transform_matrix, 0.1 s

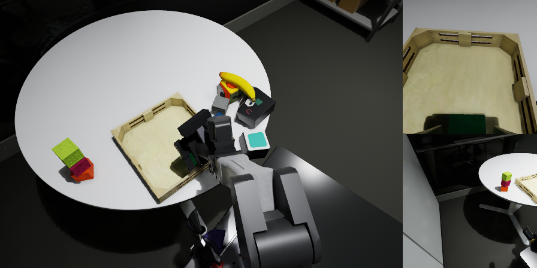R 417 -252 51, 80 -6 -60, -9 -100 -1, 74. Camera 160 12 767, 33 -39 -86, -75 -66 1
matrix: 0.594 -0.087 0.800 0.417 -0.062 -0.996 -0.063 -0.252 0.802 -0.012 -0.597 0.051; gripper: 0.074

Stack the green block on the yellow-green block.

matrix: 0.594 -0.087 0.800 0.417 -0.062 -0.996 -0.063 -0.251 0.802 -0.012 -0.597 0.056; gripper: 0.036
